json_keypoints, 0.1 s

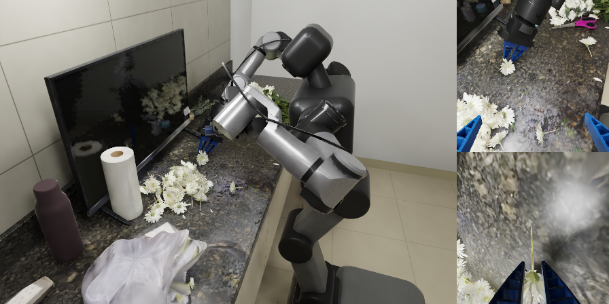R 447 41 30, 30 53 -79, -58 -56 -59, 17. L 248 241 261, 37 -73 -57, -89 -46 0, 101. Camera -63 1102 720, 30 -81 -50, -94 -34 0
{"right": {"points": [411.3, -23.3, 124.9, 457.6, 50.8, 40.6, 436.0, 30.3, 18.8]}, "left": {"points": [203.4, 328.3, 329.7, 194.1, 213.2, 261.0, 301.9, 268.3, 260.7]}}

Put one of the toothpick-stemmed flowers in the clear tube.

{"right": {"points": [413.9, -18.9, 119.5, 460.2, 55.4, 35.3, 438.7, 34.9, 13.5]}, "left": {"points": [203.5, 328.5, 329.7, 194.2, 213.3, 261.0, 301.9, 268.4, 260.6]}}
